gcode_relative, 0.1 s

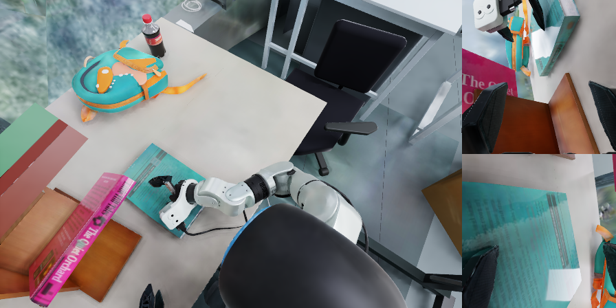R 336 28 69, 74 48 -48, 58 -9 81, 79. L 170 180 85, 71 -67 -24, -17 17 -97, 67. Camera 86 30 672, 29 -32 -90, -74 -67 0

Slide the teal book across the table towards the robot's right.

T1 G91 G1 X-5.7 Y-17.6 Z0.1 A-0.3 B0.3 C-0.3 S80.2
T2 G91 G1 X0.0 Y0.0 Z0.0 A0.0 B0.0 C0.0 S67.6
